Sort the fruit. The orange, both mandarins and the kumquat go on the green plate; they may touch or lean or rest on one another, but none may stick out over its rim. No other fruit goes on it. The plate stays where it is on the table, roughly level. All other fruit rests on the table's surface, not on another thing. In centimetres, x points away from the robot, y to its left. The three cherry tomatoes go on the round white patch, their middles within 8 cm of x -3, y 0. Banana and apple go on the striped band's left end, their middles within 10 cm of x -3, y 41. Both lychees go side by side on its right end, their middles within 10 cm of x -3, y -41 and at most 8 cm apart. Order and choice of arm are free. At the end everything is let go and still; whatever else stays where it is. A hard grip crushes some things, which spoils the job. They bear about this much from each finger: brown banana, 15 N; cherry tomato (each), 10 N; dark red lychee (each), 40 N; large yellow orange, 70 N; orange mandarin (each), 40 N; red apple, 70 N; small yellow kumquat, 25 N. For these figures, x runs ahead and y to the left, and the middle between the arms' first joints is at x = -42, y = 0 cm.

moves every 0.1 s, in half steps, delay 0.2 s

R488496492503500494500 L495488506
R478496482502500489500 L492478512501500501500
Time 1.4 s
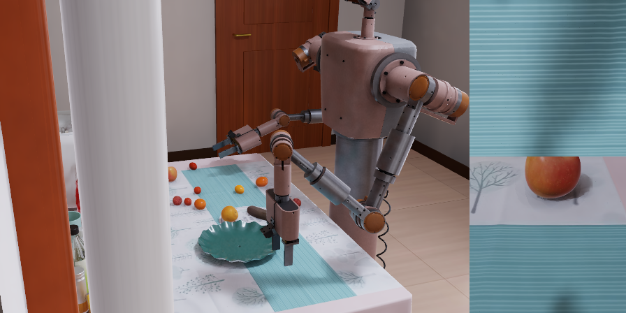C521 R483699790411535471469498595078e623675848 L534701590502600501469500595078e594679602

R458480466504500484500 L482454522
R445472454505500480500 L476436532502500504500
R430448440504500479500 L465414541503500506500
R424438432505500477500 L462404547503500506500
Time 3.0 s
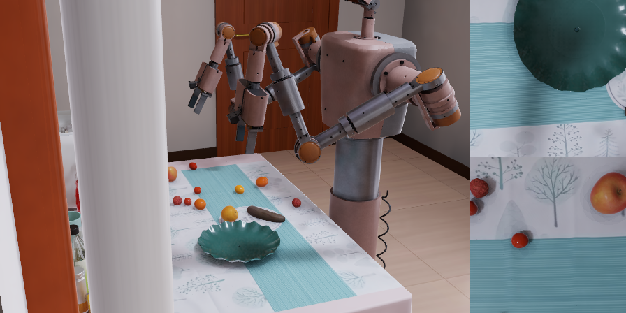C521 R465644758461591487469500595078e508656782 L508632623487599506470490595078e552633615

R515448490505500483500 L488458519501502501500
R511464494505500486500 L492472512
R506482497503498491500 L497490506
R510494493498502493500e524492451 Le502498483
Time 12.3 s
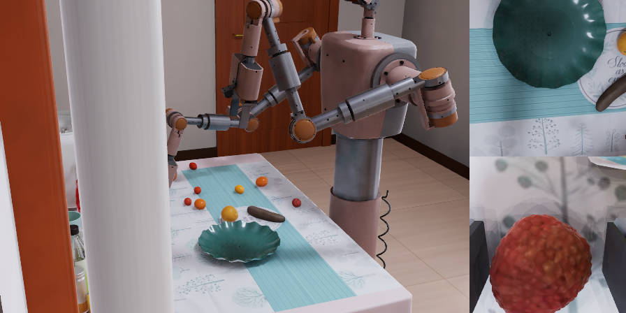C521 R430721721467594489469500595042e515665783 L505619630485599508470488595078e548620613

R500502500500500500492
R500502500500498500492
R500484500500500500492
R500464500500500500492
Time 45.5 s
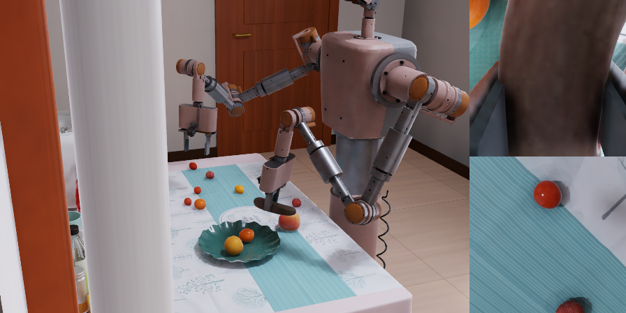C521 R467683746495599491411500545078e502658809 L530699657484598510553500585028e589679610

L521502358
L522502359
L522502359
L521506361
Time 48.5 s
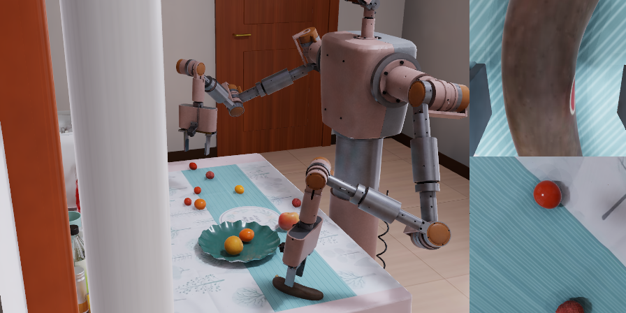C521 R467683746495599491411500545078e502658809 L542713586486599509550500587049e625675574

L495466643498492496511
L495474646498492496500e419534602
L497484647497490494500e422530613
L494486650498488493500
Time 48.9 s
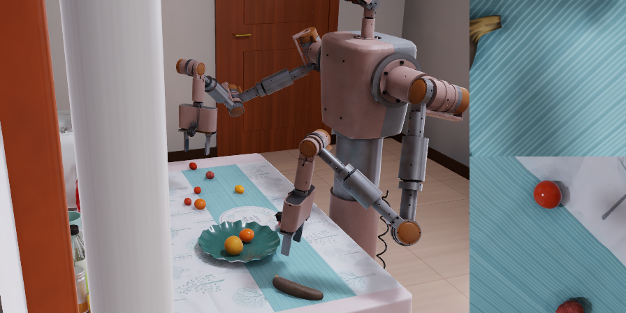C521 R467683746495599491411500545078e502658809 L541703610489599506543499590078e611679585

L495488649498488493500
L497490650498488493500
L498490649497490494500
L498490646497490494500
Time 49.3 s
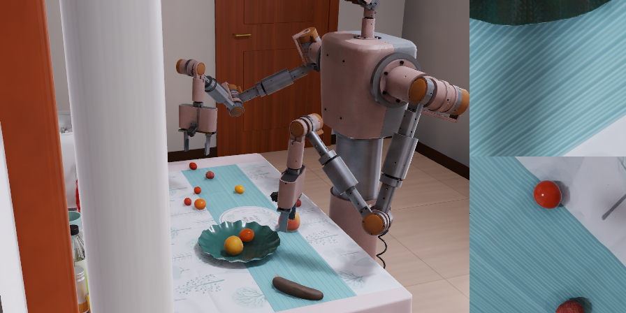C521 R467683746495599491411500545078e502658809 L541701640493600503533499595078e597683608

L497490626498490493500
L498492608498490493500e463480569
L500494576498492496500e469480536
L500496550497496497500
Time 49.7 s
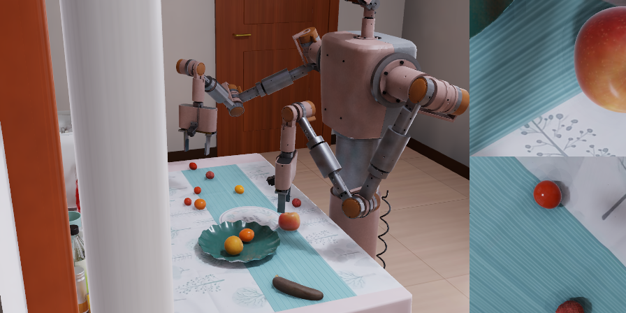C521 R467683746495599491411500545078e502658809 L540699667498600501523500597078e588682629

L499498524
L500498508
hold
hold
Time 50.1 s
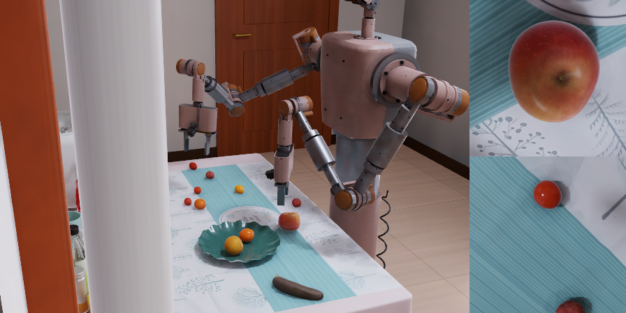C521 R467683746495599491411500545078e502658809 L541698676500600500520500598078e585679635

L507514498
L514528497
L523546496
L527560495e535522459
L524562495e534520461
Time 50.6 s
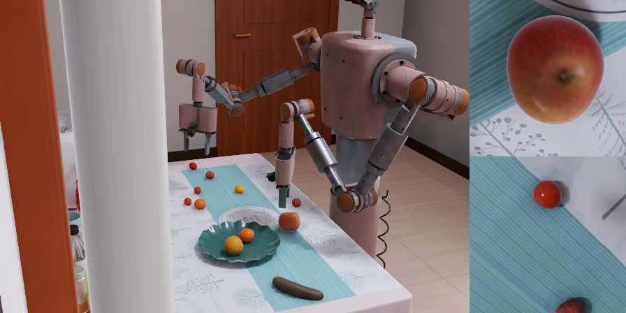C521 R467683746495599491411500545078e502658809 L542702676499600500520500598078e587681634

L517556494
L511546497
L507540498
L504530498500500500494
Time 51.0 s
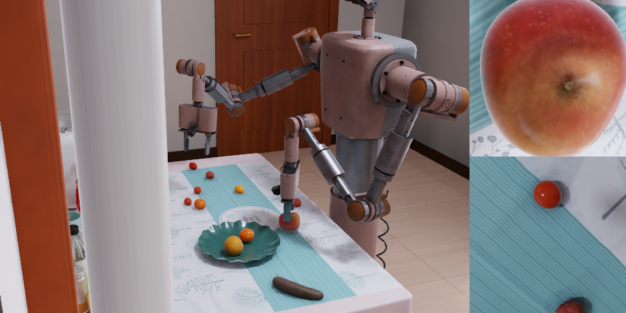C521 R467683746495599491411500545078e502658809 L546713675499600500520500598078e593685628

L503522500500500500494
L501514499500500500488
L501508499500500500488e512506511
L500486500500500500488e503502520
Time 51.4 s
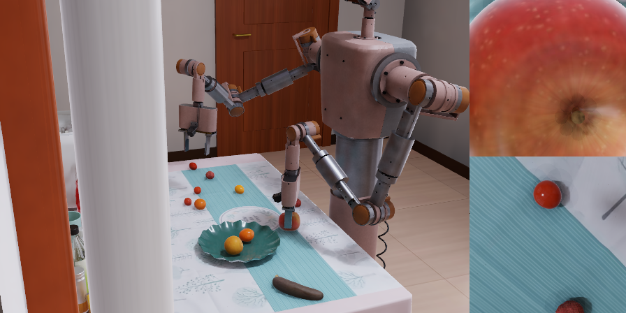C521 R467683746495599491411500545078e502658809 L546718675499600500520500598070e596686626

L501466501501500499488
L500448500500500500488
L499436501500500500494
L497458503500500500494
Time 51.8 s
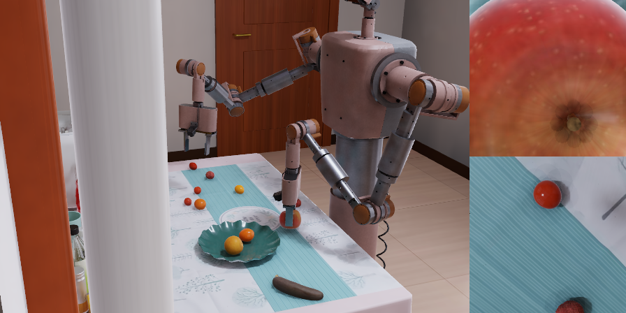C521 R467683746495599491411500545078e502658809 L547715674500600500520500598063e597686628

L496486502501500501494
L499498499500500500504
hold
L495484487500518500500
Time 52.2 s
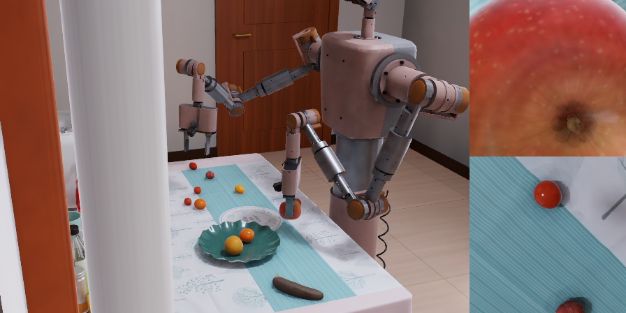C521 R467683746495599491411500545078e502658809 L547708675500600500520500598063e593684630

L489470476500536500500
L478468441501550501500
L471472410501562501500
L472480389499570501500
L475486386499576501500
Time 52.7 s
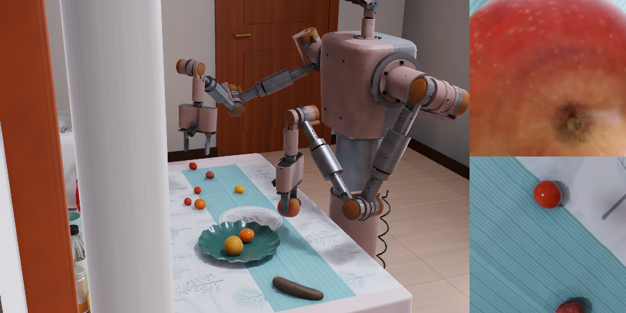C521 R467683746495599491411500545078e502658809 L544703667500600501549499587063e588681621

L483492383499582501500
L490494384499586501500
L503498382499588501500e536458383
L510500384499588501500e549460389
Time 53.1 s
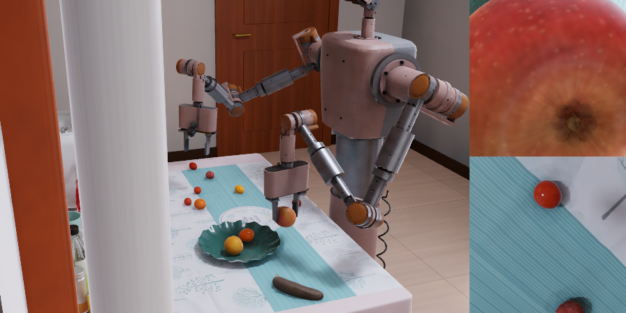C521 R467683746495599491411500545078e502658809 L540701645500600501590500543063e587672596

L522508386497582500500
L532514390497578500500
L539522400499570499500
L544530409499562499500
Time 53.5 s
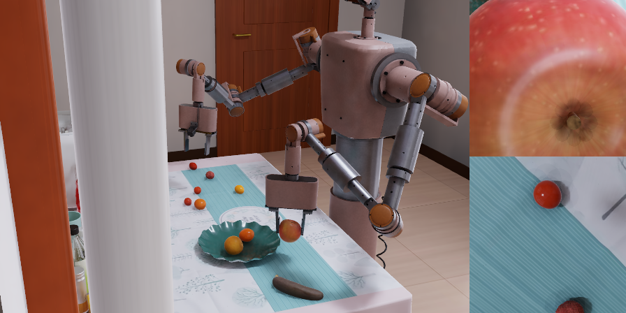C521 R467683746495599491411500545078e502658809 L543702623500600500597501477063e597663573

L539542432500550500500
L532550448500538500500
L522552471499518499500e548504487
L512550484e530516503
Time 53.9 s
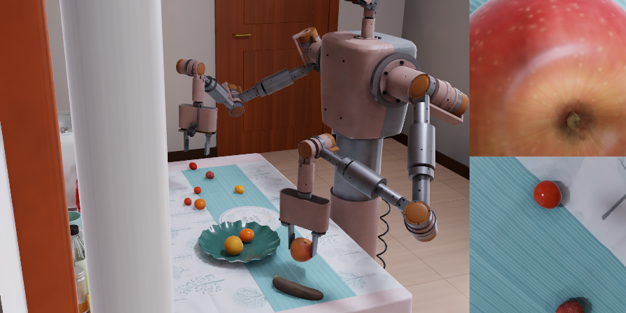C521 R467683746495599491411500545078e502658809 L551710607499600501576501435063e612656557

L506538497
L501528499
L501516499
L501506499
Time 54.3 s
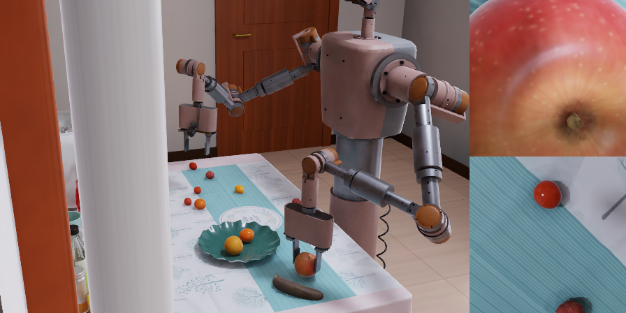C521 R467683746495599491411500545078e502658809 L553717604500600500575500434063e618657556

L500502500500500500515
L500502500500500500515
L500502500500500500506
hold
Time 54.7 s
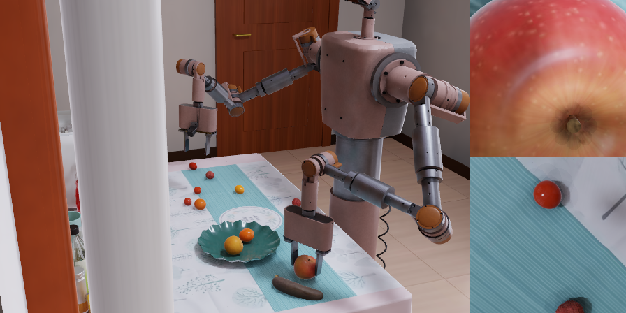C521 R467683746495599491411500545078e502658809 L553719604500600500575500434078e618657557

hold
hold
R500514497503494500492 L500484500
R500530494504488498492 L500470500
R501558490506484497484 L500458500
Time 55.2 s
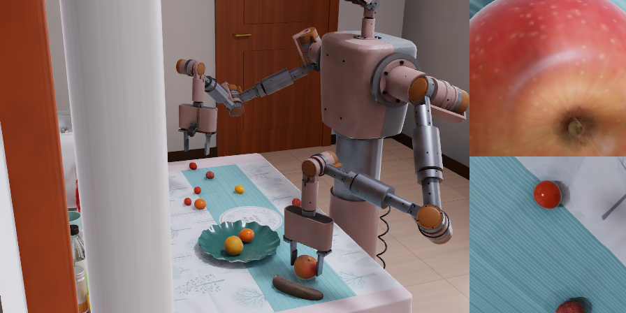C521 R467684746496600491410500543074e503658809 L553718604500600500575500434078e618657556

R501578487508480497484 L499452501
R501582487508478497484e523528481 L496452499501496501500
R501576490508480497484e523526478 L493452493501492501500
R503556491508484497489 L488454486501474501500
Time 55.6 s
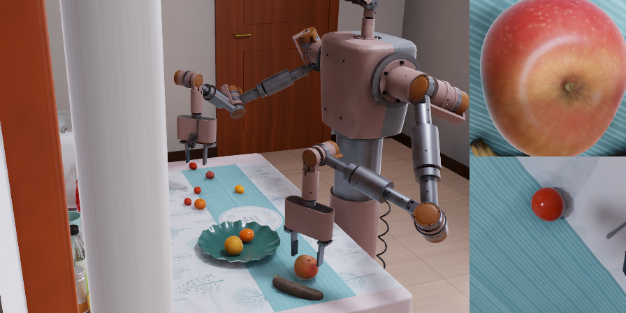C521 R467695744498600495405499531056e504660809 L553711605500600500575500434078e616655556

R501538496507486498495 L482456484501458501500
R501518499503492500500 L478460480503442500500
R500506500 L477462478504432501500
Re508508488 L475464477506426503500
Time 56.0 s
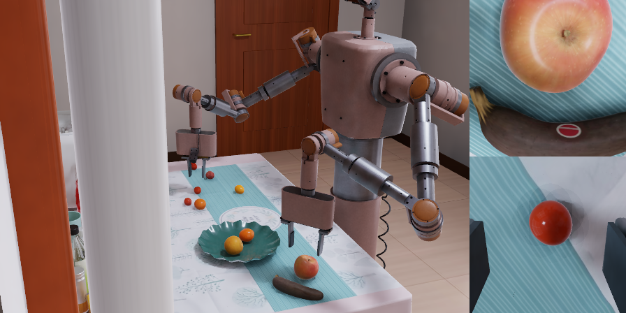C521 R467706742500600500402500520043e507664806 L550701601499600502592501460078e614653555

Re509508487 L477466475506420503500
L475468474504416501500
L472468474504416501500
L472468474506418503500
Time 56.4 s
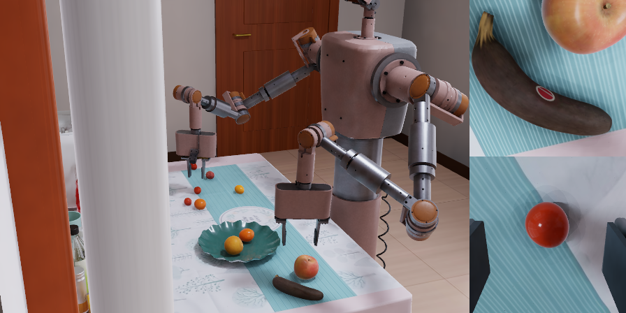C521 R467706742499600500402499520043e508664805 L545694596496600504598503519078e612654557

L474468475506420503500
L475468474504428501500
Re508508488 L474468475504436501500
Re509508487 L475472477504448501500
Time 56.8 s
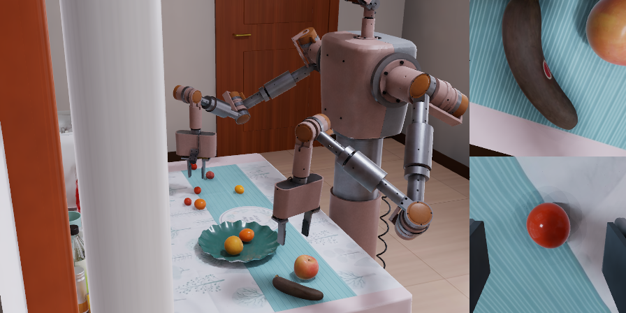C521 R467706742499600500402499520043e508664805 L541688592493600505575502566078e609656559

L478476480504458501500
L488486489501478501500
L497494497
hold
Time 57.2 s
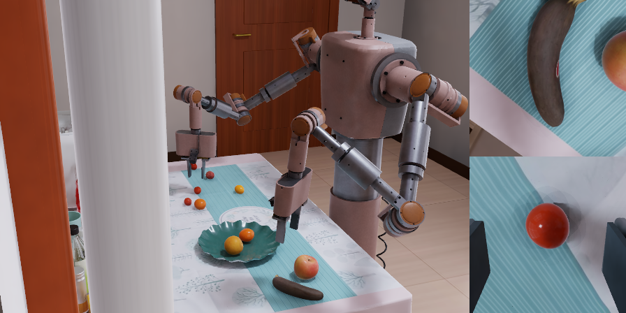C521 R467706742499600500402499520043e509665804 L536683587491599505547500588078e606656561

hold
R502516507
R503534514
R506552517
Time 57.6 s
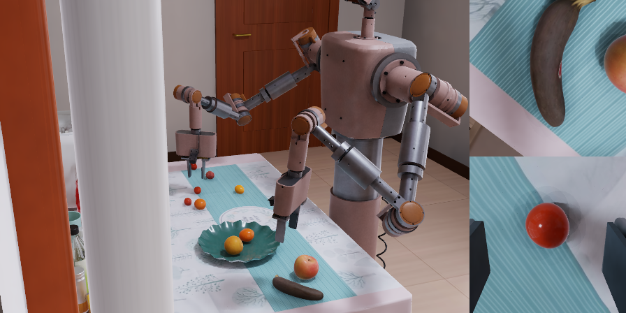C521 R467706742499600500402499520043e509666804 L536683587490599505546500589078e605656561

R505562518
R505556513
R503548508
R502536504501502499495
